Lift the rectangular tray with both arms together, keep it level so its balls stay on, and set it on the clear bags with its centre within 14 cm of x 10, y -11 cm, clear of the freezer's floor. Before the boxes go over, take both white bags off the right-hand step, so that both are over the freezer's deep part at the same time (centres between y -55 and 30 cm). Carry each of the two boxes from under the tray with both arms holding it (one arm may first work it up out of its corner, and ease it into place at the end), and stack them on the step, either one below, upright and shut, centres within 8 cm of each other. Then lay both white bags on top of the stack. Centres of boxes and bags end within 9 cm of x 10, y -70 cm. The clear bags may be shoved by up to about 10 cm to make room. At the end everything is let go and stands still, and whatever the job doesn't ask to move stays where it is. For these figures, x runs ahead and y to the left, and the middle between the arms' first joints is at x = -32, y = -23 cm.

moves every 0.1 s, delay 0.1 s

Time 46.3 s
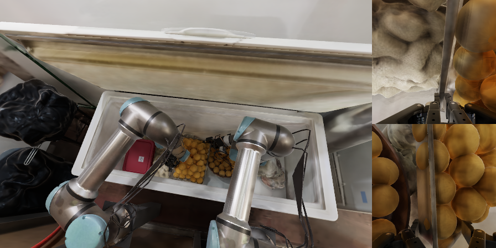C568 R512820331423563505441425531069 L447811280488564424597492477010

R500505497 L501502498
R500504497 L501502498
R500504497
R500504497
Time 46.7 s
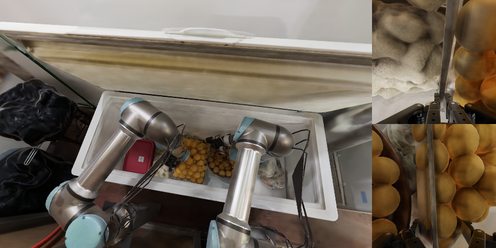C568 R513821331423563505441425531068 L447811280488563424597492478010

R499503497
R499503497
R499503497
R499503497
R499503497
R499503497
R500502497
R500502497
R500502497
R499502497
R499502497
R499502497
R499502497499500500514
R499502497
R500502497
R500502497
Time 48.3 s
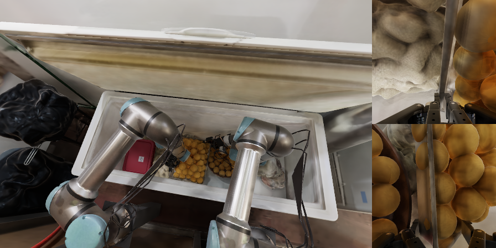C568 R513821331423563505441426532069 L447811280488563424597492478010

R499502497
R499501498500500500488
R499501498500500500489
R500501499500500500489
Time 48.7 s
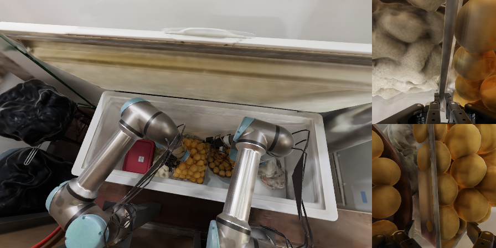C568 R513822330423563504441426532082 L447811280488563423597492478010

hold
hold
R500501498
R500501498
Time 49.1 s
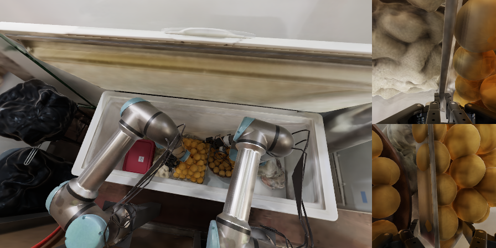C568 R512821330422563505442425532071 L447811280488563423597492478010

R500501498
R500501498
R500501498
R500501498
R500501498
R500501498
R500501498
R500501498
R500501498
R500501498
R500501498
R500501498
hold
R500501499
R500501499499499500506
R500501499499499500506
R500501498500499500506
R500501499500499500506
hold
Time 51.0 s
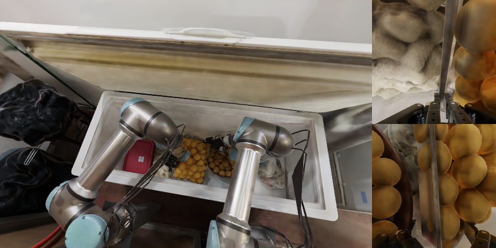C568 R513822330422563504441426532077 L447811280488563423597492478010

hold
hold
hold
hold
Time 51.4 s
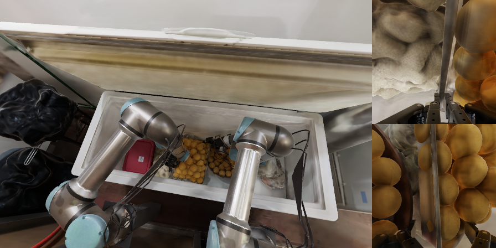C568 R512822330422563504441425531077 L447811280488563423597492478010

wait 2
R504496499499501498500
R509492498499501496500
R509492498499500496500
R513488498499500495500 L500500500499500500514
R515486498499500494500 L500500500499500500510
R516484498499500494500 L500500500499500500510
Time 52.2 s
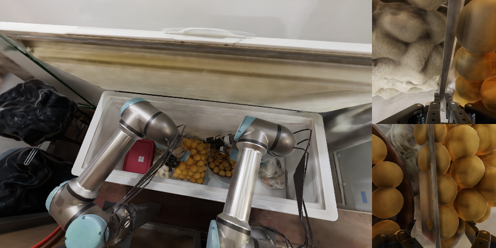C568 R514820329424565503439428532077 L447811280488563423597492478010

R516484498499500494500 L500500500500500500510
R515482498499500492500 L500500499500500500507
R515481498499500491500
R514479497499500490500
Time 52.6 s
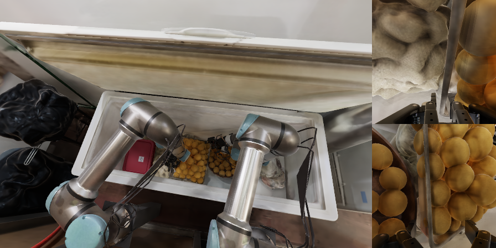C568 R518817328428569502436431533077 L447811280488563423597492478020

R513478496499500489500
R512477496499500488500
R509481497499500490500
R508481497499500490500 L500497501
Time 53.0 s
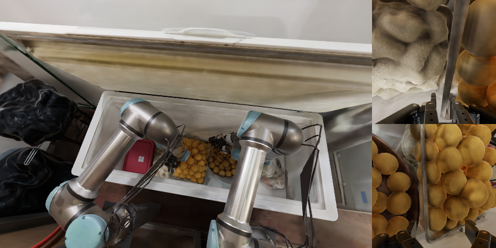C568 R521812327434575501430437534077 L447811279488563423597492478020

R508480496499500490500 L500495502
R508479496499500489500 L501492503
R508478495499500488500 L501490504
R509477495499500488500 L501489505
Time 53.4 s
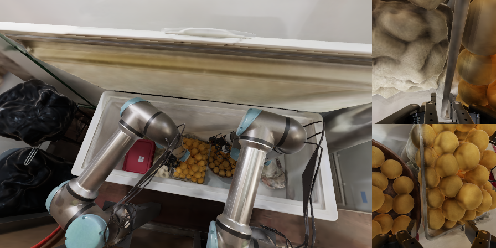C568 R522808325440580500425444535077 L447811279488563423597492478020

R507480496499500490500 L501491504
R508480496499500490460 L500489505
R508480496499500490460 L500488506
R509479496499499490460 L500486507
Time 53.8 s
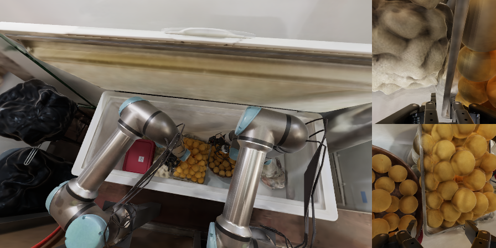C568 R524803323448585499420451536077 L447808280487563423597492478020

R510478495499499490490 L500484508
R511477495499499490460 L500483508
R511477495499499490460 L500483508
R509481496499499491463 L500486507
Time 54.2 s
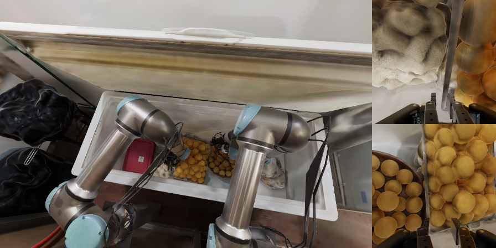C568 R526798322455589497416459536037 L447805281487563423597492478020

R510481496499499492463 L498486509502500500540
R511481496499499493475 L495487511504500500540
R512480495499498493489 L492486513505499499540
R513480494499498493500 L491486515506499499540
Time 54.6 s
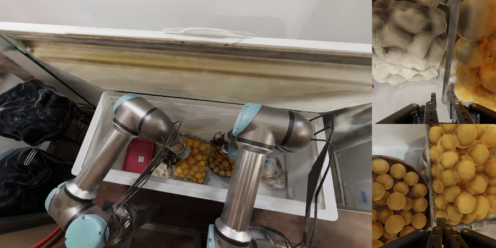C568 R528794320461592496413465535001 L447802283487563424597492477025

R514479494498498493500 L490485515506499499530
R514479494498497493500 L490485516506499500516
R514479494498497493500 L489485516506499500500
R513480494499497494500 L490486515505499500500
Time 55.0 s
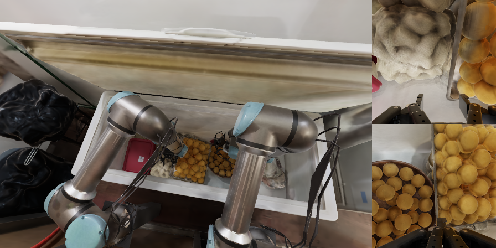C568 R532790318466594494411470534000 L444798286488567427597493478060

R514480494499497494500 L489486515505499500500
R515480494499497495500 L488486516506499499500
R515480494499497495500 L488486517506499499500
R516480494499497495500 L487486517507499499500
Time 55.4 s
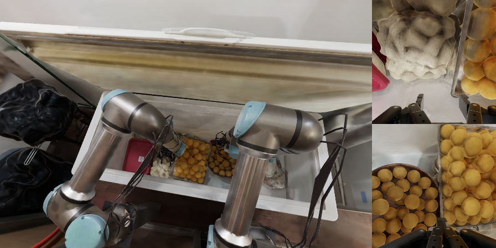C568 R535785316471595491409475532000 L441795289488570430597494478060

R517480494499497495500 L487486517507499500500
R517480494498497495500 L487486517507499500500
R517480494498497495500 L486486517507499500500
R517481494498497496500 L487486517506498500500
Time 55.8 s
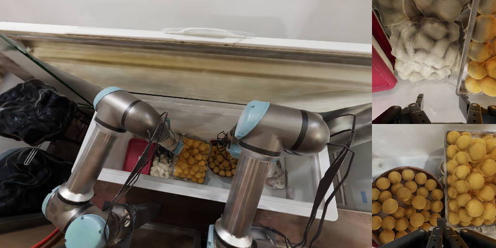C568 R538781315475596489407479530000 L438792293489574433598495478060

R517481494499497495500 L486486517506498500500
R517481493499497495500 L486486517506498499500
R517480493499497495500 L486486517507499499500
R517480493498497495500 L486486518507499499500
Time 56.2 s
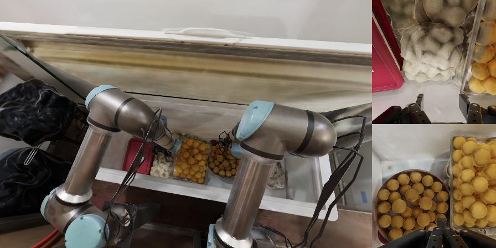C568 R542777313479597487405483528000 L435789296490577437598496480060

R517480493498497495500 L486486518507499500500
R517481494498497495500 L486486518507499500500
R518481494498497495500 L486486517507499500500
R517481494499497495500 L486486517507499500500
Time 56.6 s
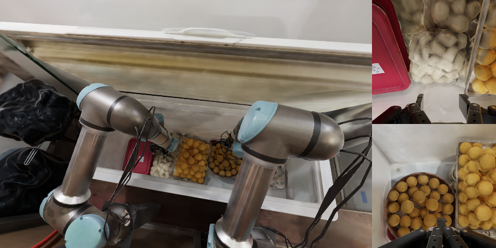C568 R546772311483597485404488526000 L431786300490580441598497480060

R518482494499497494500 L486487517506499500500
R518484494498497493500 L485487516506499499500
R518485494498498493500 L484487516506499499500
R519486494498498493500 L484487516506499499500
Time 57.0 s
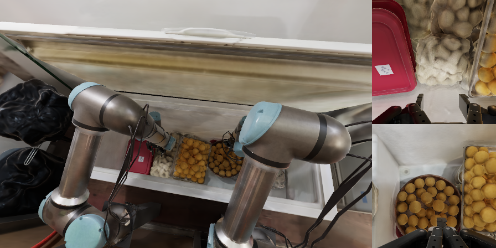C568 R550769309488598483403492523000 L428783304491583445598498481060

R518486494498498492500 L483487516506499499500
R519487495498498492500 L483487517507499500500
R519487495498498492500 L483488517507499500500
R518487495498498493500 L484488516506499500500
